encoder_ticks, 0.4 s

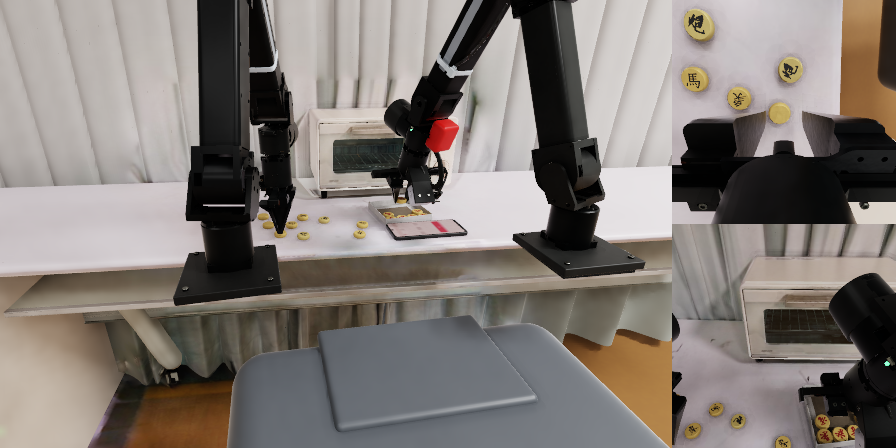R joints 23 109 52 -9 6 -162, 360 -105 42, 39 6 -92, 9 -100 -2, 25. L joints -16 108 51 -32 0 -94, 276 174 28, -3 -2 -100, -99 15 2, 39. Camera -470 174 352, 91 -14 -40, -15 -99 0
2314,3293,2642,1948,2114,203,25,1865,3277,2631,1685,2045,973,39

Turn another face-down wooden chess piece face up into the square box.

2317,3296,2646,1935,2124,189,14,1865,3275,2631,1698,2032,979,40
